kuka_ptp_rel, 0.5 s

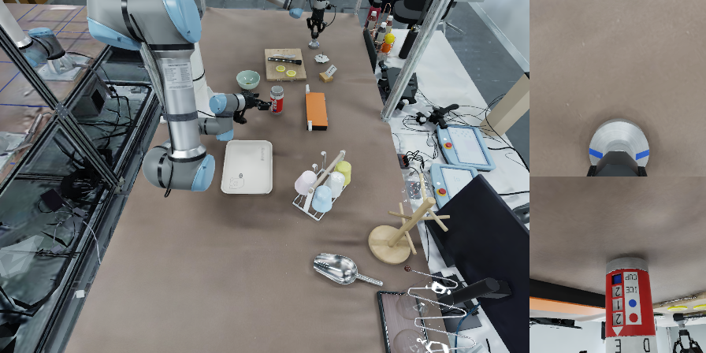R joints 8 -72 93 -11 60 -157, 353 -52 127, 61 67 -42, -73 68 0, 87. L joints -72 -110 -65 -114 -132 275, 641 684 83, 1 1 -100, 86 -52 0, 38. Camera 413 -1138 1000, -3 58 -81, 100 6 0

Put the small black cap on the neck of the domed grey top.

R: GRIP(87.4)
L: PTP_REL {A1 0.00, A2 0.04, A3 -0.10, A4 0.08, A5 -0.02, A6 -0.01}
L: GRIP(0.0)
